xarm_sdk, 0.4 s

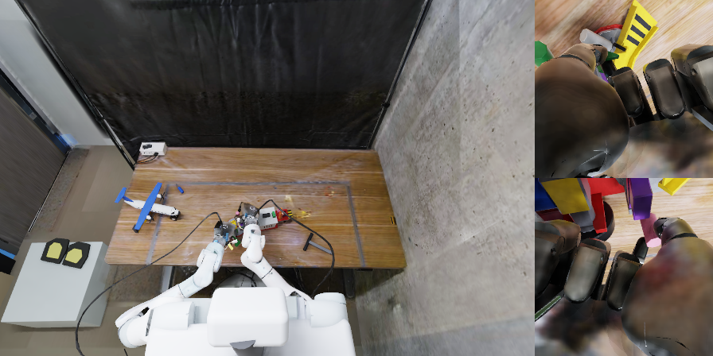R 535 88 80, 23 45 -86, -89 45 -1, 15, tips -25 -149 236, -24 -172 237, -7 -144 142, 13 -146 138, 32 -150 128. L 420 111 64, 11 -3 -99, 99 8 10, 0, tips -23 168 221, -31 179 230, -12 152 144, 5 158 133, 24 162 123. Camera -106 -29 1373, 55 -2 -83, -2 -100 2
right.set_servo_cartesian([534.6, 87.9, 80.1, -179.6, 30.7, -116.3])
right.set_gripper_position(130)
right.move_thumb(-24.6, -149.2, 235.6)
right.move_index(-24.4, -172.0, 237.3)
right.move_middle(-7.5, -144.1, 141.8)
right.move_ring(12.5, -146.0, 137.6)
right.move_little(32.2, -149.6, 128.1)
left.set_servo_cartesian([419.6, 110.5, 64.4, 174.0, 2.2, 94.5])
left.set_gripper_position(0)
left.move_thumb(-23.3, 167.9, 221.3)
left.move_index(-31.5, 179.0, 229.6)
left.move_middle(-12.3, 152.4, 143.9)
left.move_ring(5.3, 158.4, 133.0)
left.move_little(24.1, 162.5, 123.1)

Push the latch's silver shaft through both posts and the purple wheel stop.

right.set_servo_cartesian([534.6, 88.0, 80.3, -179.6, 30.7, -116.4])
right.set_gripper_position(0)
right.move_thumb(-24.7, -149.1, 235.6)
right.move_index(-24.3, -171.9, 237.3)
right.move_little(32.1, -149.7, 128.0)
left.set_servo_cartesian([413.5, 109.3, 60.1, 175.0, 2.0, 94.1])
left.move_thumb(-23.4, 167.7, 221.5)
left.move_index(-31.5, 179.2, 229.7)
left.move_middle(-12.2, 152.3, 144.0)
